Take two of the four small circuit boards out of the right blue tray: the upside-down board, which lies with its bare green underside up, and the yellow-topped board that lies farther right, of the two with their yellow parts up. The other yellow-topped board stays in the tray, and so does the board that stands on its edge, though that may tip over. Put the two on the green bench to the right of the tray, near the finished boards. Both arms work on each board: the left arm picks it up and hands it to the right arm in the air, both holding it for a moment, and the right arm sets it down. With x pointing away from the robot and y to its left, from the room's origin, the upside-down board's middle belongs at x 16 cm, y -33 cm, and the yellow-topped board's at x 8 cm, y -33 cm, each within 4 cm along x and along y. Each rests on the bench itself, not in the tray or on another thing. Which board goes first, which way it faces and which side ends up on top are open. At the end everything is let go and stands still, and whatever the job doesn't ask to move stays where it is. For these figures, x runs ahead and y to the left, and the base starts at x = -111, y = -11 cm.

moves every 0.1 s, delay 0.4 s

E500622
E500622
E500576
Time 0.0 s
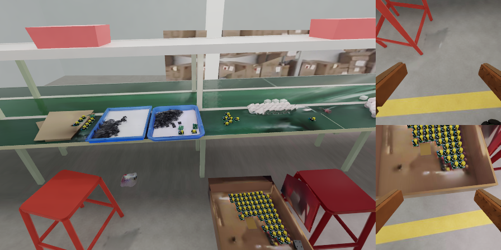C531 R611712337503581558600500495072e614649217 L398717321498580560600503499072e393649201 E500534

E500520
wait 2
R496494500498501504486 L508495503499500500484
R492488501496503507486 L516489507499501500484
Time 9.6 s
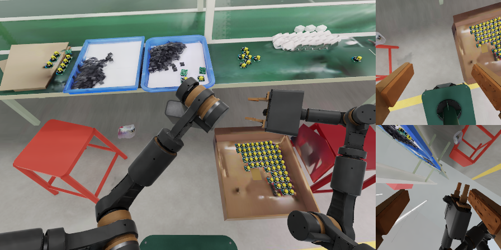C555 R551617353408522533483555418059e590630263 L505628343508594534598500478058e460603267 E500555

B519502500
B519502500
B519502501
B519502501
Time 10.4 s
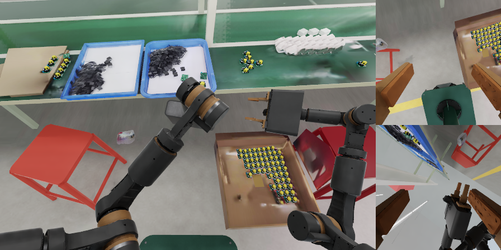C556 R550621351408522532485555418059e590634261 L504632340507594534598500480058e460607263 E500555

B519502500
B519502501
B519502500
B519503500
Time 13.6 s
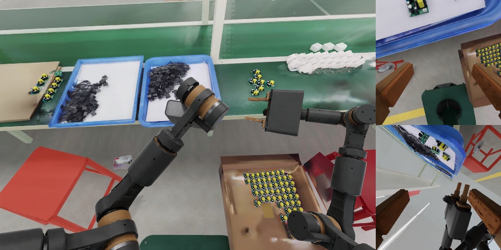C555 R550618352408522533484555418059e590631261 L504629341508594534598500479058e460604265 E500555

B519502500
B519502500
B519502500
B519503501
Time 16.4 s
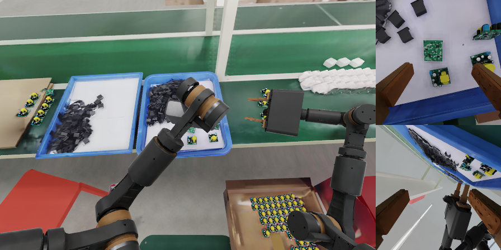C555 R552620352408522532485555418059e592633262 L506631340507594534598500480058e462606264 E500555

hold
hold
hold
hold
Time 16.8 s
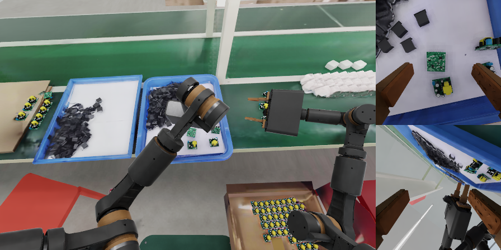C555 R551620353408522533484555418059e591633263 L505632342508594534598500479058e461607266 E500555

L499504501499501501495
L497508502499501501495
L497509503
L497511502e490507505
L498511501e489507506
L498510502
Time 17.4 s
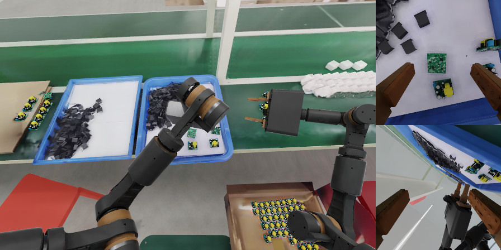C555 R551620353408522533484555418059e591633262 L505632342507594534598500478055e461607266 E500555

L498511501
L499511500
L500511499
L500511499
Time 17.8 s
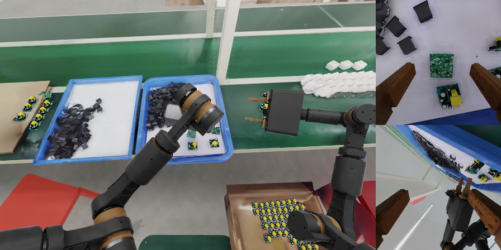C555 R551620353408522533484555418059e591633262 L504637343507594533598501478054e457609267 E500555

L499510500e493504503
L499508500e493504504
L499507500
L500505500
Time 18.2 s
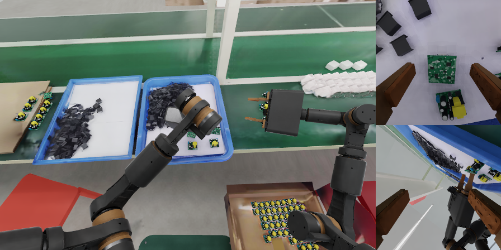C555 R551620353408522533484555418059e591633262 L504641343507594534597501478054e456611267 E500555

L500504500
L500503500
L500502500500500500468
L500501500500500500468
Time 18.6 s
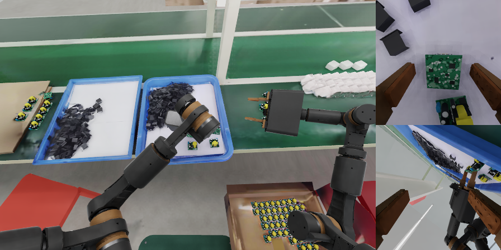C555 R551620353408522533484555418059e591633262 L504645343507594534598501478054e454613267 E500555

L500500500500500500478
L500500500500500500489
L500500500500500500492
L500500500500500500492
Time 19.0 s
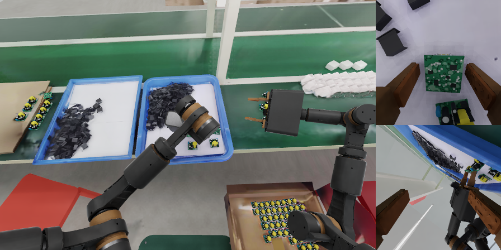C555 R551620353408522533484555418059e591633262 L504646343507594534598501478039e454613267 E500555

L500500500500500500492
L501492500
L502484500
L510481503500503493490
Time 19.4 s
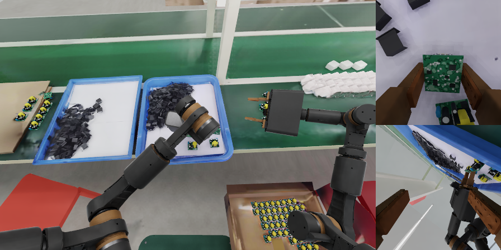C555 R551620353408522533484555418059e591633262 L504646343507594534598501478031e454613267 E500555

L517479505501506485490
L518480505502506483490
L519482506502506483490
L520485505501506483490
L521485505501506484490
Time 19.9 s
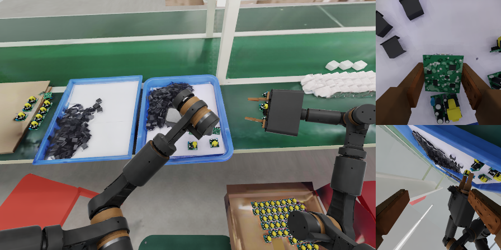C555 R551620353408522533484555418059e591633262 L506642343511594533597497476031e454612268 E500555

L521485505501506484490e494504502
L521485505501506483490e493504502
L520486506502506484490
L520486506502506484490
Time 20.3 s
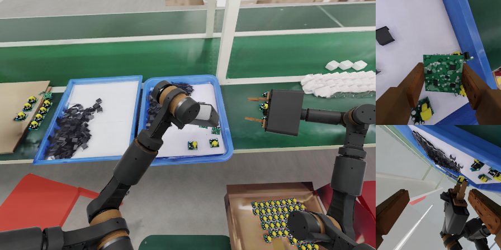C555 R551620353408522533484555418059e591633263 L516632346542585532589470465031e454613266 E500555

L520487506501506483490
L521486505501506483490
L521486506501506484490
L521486506501506484490
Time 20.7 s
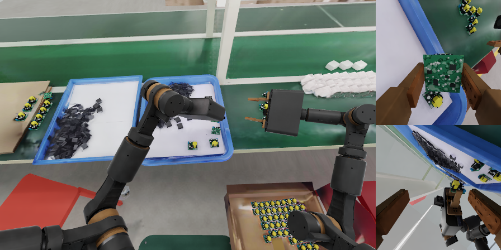C555 R551620353408522533484555418059e591633263 L527626347565570528574449456031e452614266 E500555

L521486505501506484490
L521486506502506484490
L517489505501505487490
L511492503500503491490
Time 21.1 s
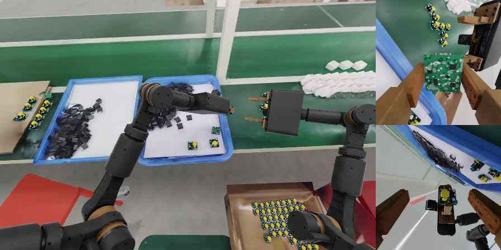C555 R551620353408522533484555418059e591633262 L537619350584549522553433448031e451614268 E500555

L505497502500501496490
hold
hold
hold
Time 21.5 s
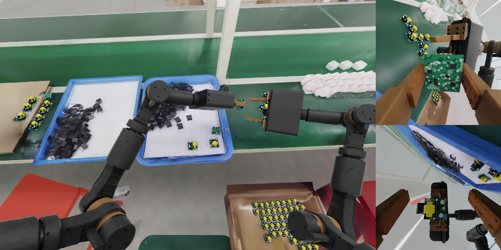C555 R551620353408522533484555418059e591633262 L545614352594530515533424443031e450612271 E500555

R496497500
R493494499501499500500
R492492499
R493492500500499500500
R492492500500498500500
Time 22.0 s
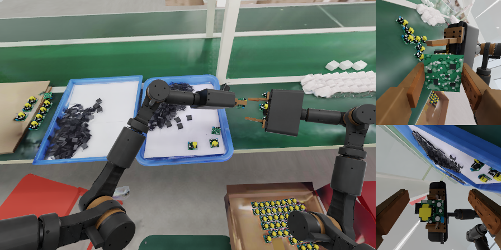C555 R551620353408522533484555418059e591633263 L546613352595528514531424443031e450612271 E500555

R492492500
R493494500501499501500e503500500
R494495500e505501500
R496497499
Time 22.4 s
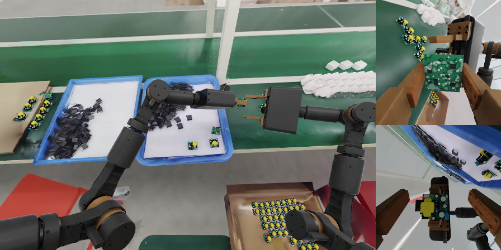C555 R548617353407521532484555418059e589633264 L545613352595528514531424443031e450612271 E500555

R496497500
R497498500
R497498500
R498499500500500500463
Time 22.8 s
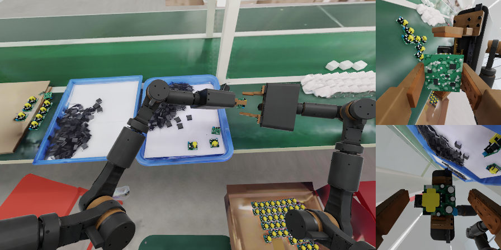C555 R545613353407519530485556419059e589632265 L545613352595528514531424443031e450612271 E500555

R500499500500500500463
R501500500500500500472
R500500500500500500484
R500500500500500500489
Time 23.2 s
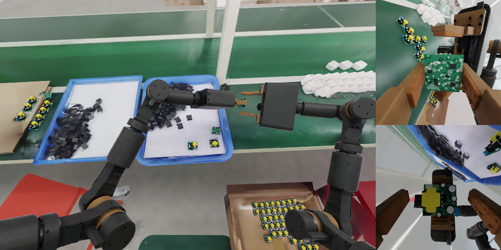C555 R544613353407520530485556418055e589632265 L545613352595528514531424443031e450612271 E500555

R500500500500500500489
R500500500500500500489
hold
hold
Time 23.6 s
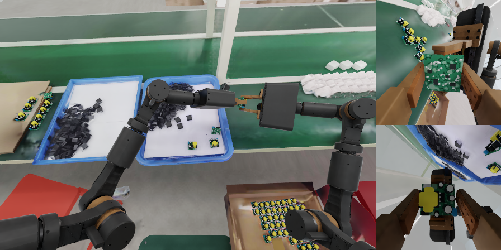C555 R544613353407520530486556418034e589632265 L545613352595527515531424443031e450612271 E500555

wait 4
L500500500500501500528
L500500500500501500528
L500499500500500500520
L500500500500500500509
hold
hold
hold
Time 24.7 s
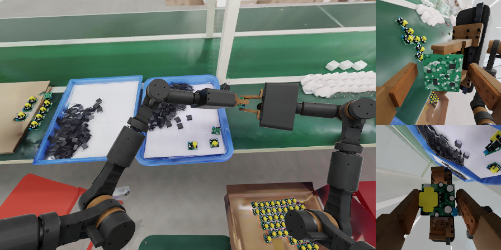C555 R544613353407520530486556418034e589632265 L546613352595527514530424443050e450611272 E500555

R505503501501499496490 L495499499501501501500
R510505502503498493490 L491498498502502502500
R511506503505497489490 L490500497504504505500
R511507504506496485490 L490501496505505508500
R510507505506496484490 L490502496505506509500
R509508506506496485490 L491503496506506509500
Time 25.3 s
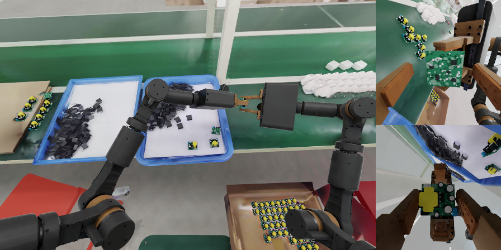C555 R545613353407523529488557419034e591631266 L544613352595529513531424442058e449612272 E500555

R509508507506496485490e520492511 L491504496506506509500
R509509507506496485490e520492510 L492504494505506508500
R509510506507496484490 L493504494505506508500
R507509506507496484490 L493506494506507509500
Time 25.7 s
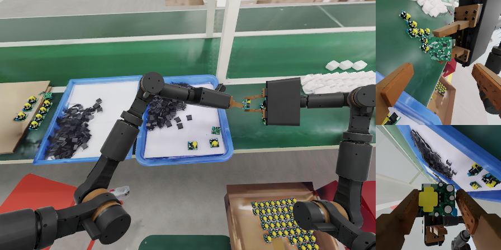C555 R549617354412540527506565424034e597629271 L540614350592538508534432435058e446611276 E500555

R506509507506496485490 L493506494506507509500
R506509507506496485490 L494506494505506508500
R506509507506495485490 L494506494506506508500
R506509507506495485490 L494506494506506509500
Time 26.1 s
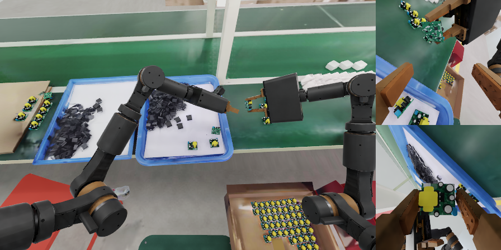C555 R553621357422557526527568431034e603625275 L536616347587550503535443426058e443609280 E500555

R506509508507496485490 L495507494505506509500
R506510507507496484490 L495506493505506508500
R505510506506496484490 L495507493506506508494
R505510507506496485490 L495507494506507509494
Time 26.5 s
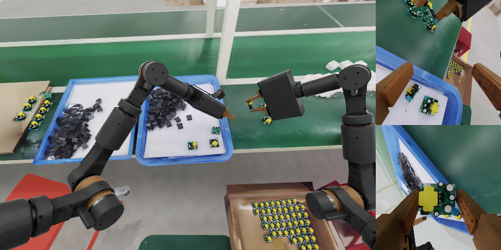C555 R556625360436572527547565440034e606621279 L533619344580561499534454418058e442607283 E500555

R505510507506496485490 L496508494505507509500
R505510507506495485490 L496507494505506508500
R504510507506495485490 L496507494505506508500
R504511506506496484490 L496508494506506509500
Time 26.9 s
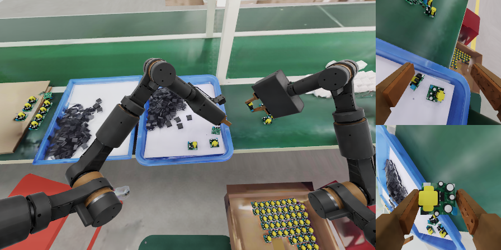C555 R558630363453582532565557450034e607619281 L531622341571571498532466412055e441605285 E500555

R504510506506496485490 L496508494506506508500
R503510505505496487490e491502498 L497508494505506507500
R503509505505497488490e488504497 L497507495504505507500
R501508504504497489490 L497506496504505507500
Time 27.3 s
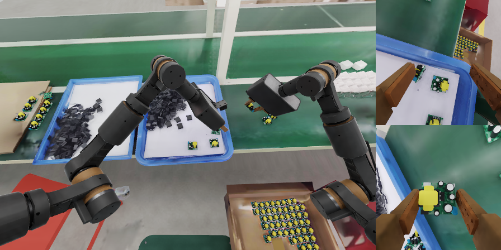C555 R560634366471588537580543460034e607617283 L529625339560580497526477406054e441603287 E500555

R502508503504497490490 L498505497504504506500
R502507503504497490490 L499505497503504505500
R502507503503497491490 L498505497503504505500
R501506503503498492490e490505495 L498504497503503504500
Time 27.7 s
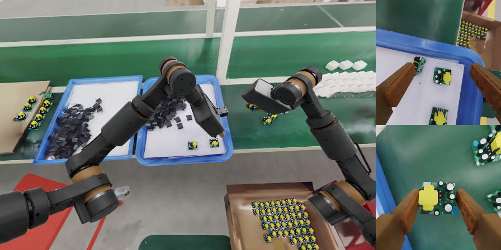C555 R563637369486589543589531466034e605618283 L527629336552586499521486403054e441602288 E500555

R502506502503498493490e488506494 L499504497502503504500
R500506501502498494490 L499504498502503504500
R500505501502498494490 L499504498502503503500
R501505501502498494490 L499504498502502503500
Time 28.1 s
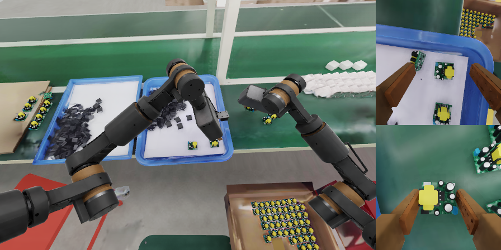C555 R564641371498587549595517472034e604618282 L526631335543590501516493401054e442600289 E500555

R501505501502499495490 L499503499502502503500
R501504501502499496490e491505494 L500503498502502503500
R501503501501499496490e490506494 L500502499
R499504500501499496490 L500502499501501501500
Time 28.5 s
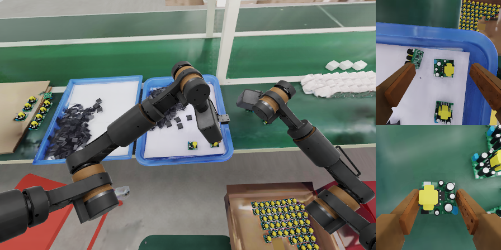C555 R564643372504586551596510475034e601619281 L525633334539592502512497401054e443599289 E500555

R500503500502499496490 L499503499e504502495
R500503500501499497490 L499502499e505503495
R500503500 L501502498
R501502501e493504495 L500502499
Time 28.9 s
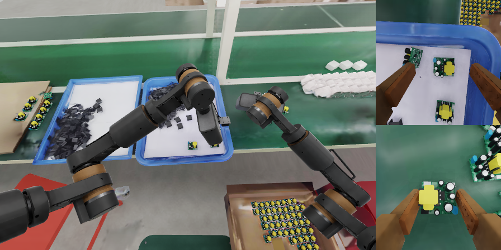C555 R565645373510583554597503477034e599621279 L525634334535594504510500400054e443599289 E500555

R501501501e492504495
R498502499 L500502500
R499502500
R500502500 L500501499
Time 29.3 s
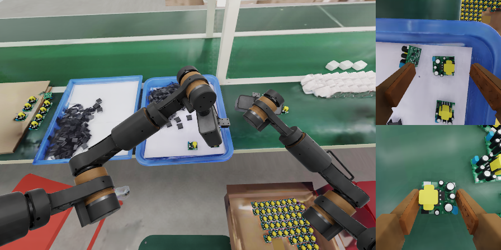C555 R565646373513582555598499478034e598621278 L525635333534594504509501400054e444600288 E500555

R500502500 L500502499
R500502500 L500502500
R501502500e493504495
R501502500e492504494 L499501500
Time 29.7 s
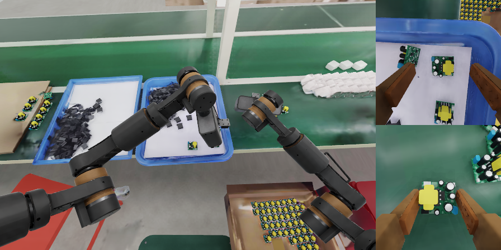C555 R565646373513582555598499479034e596622277 L525636333534594504509501400054e444600288 E500555

R499503499 L500502500
hold
R500502500 L499502500
R500502500 L499502500
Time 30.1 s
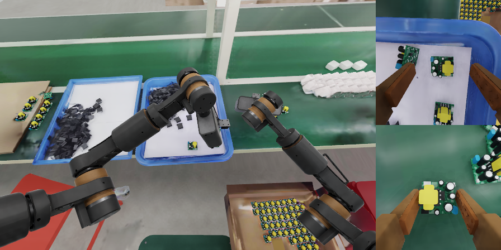C555 R565647373513582555598499479034e595623276 L525636333534594504509500400054e444601288 E500555

R500502500
hold
Re495502497
Re495502497
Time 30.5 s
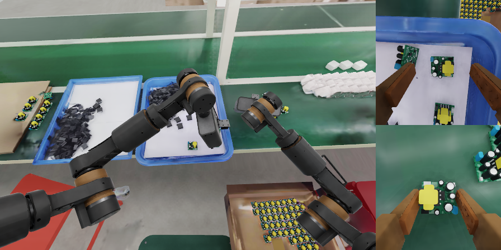C555 R565648373513582555598499479034e594624275 L525637333534594504509500400054e444601287 E500555

hold
hold
hold
R500500500500500499515 L500505499
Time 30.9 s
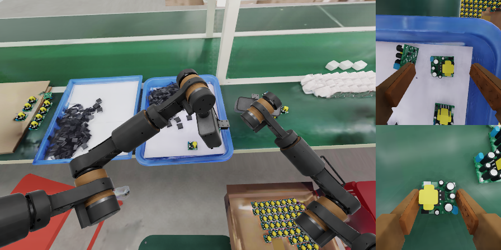C555 R565648373513582556598499479034e594624275 L525637333534594504509500400054e444601287 E500555

R500500500500500499515 L501510497
R500500500500500500509 L500512498499500501500
L500512499
L500511500
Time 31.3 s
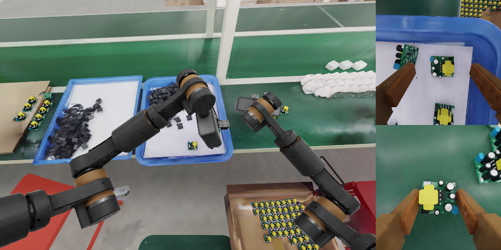C555 R564648373513582556598499479036e593624275 L525638333534594504509501400054e444601287 E500555

L500509500
R500499500e494502496 L499508500
R500498499e493502496 L500506500
R499498498 L500504500e504504494
